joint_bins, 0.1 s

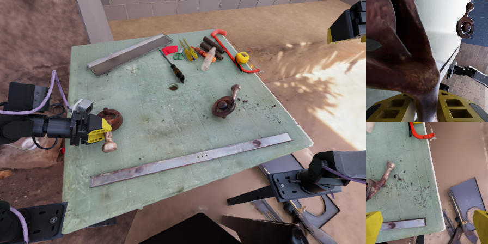R joints -13 76 97 -84 -6 -12, 271 -443 302, 47 0 -88, 1 -100 1, 94. L joints -16 84 25 3 56 -44, 217 196 61, 8 -88 -46, 13 -45 88, 19. Camera -35 17 481, 52 -12 -85, -14 -99 6

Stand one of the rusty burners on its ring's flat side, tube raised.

128 128 128 128 128 128 255 128 130 128 130 129 128 0
